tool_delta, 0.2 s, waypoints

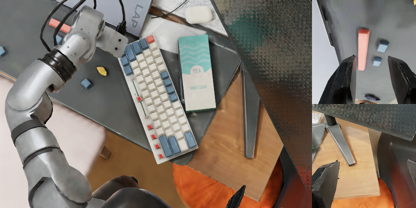R 212 868 2, 48 30 82, 86 3 -51, 80. L -166 911 373, -21 95 23, -38 13 -91, 37. Camera 977, 0 97 23, 100 0 0

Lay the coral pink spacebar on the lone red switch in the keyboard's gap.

L497494506501493503499
